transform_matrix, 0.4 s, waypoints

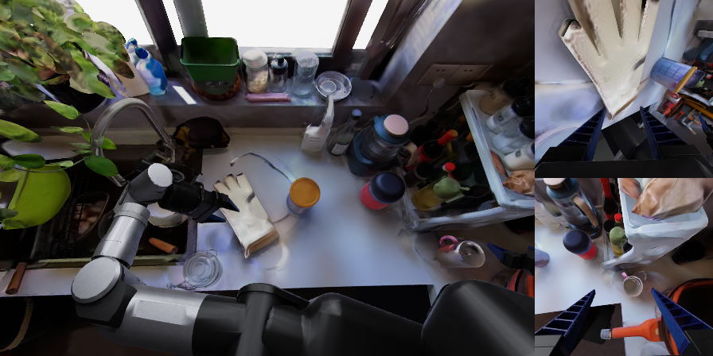R 343 -318 291, 54 15 -83, 25 -97 -1, 103. L 230 396 88, 17 -64 -74, 58 -55 61, 65. Camera 71 251 909, 36 8 -93, 32 -95 4
right matrix: 0.802 0.250 0.543 0.343 0.203 -0.968 0.146 -0.318 0.563 -0.007 -0.827 0.291; gripper: 0.103
left matrix: 0.798 0.577 0.174 0.230 0.535 -0.546 -0.645 0.396 -0.277 0.608 -0.744 0.088; gripper: 0.065

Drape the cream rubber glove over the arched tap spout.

left matrix: 0.759 0.589 0.277 0.205 0.607 -0.489 -0.626 0.438 -0.234 0.643 -0.729 0.086; gripper: 0.064
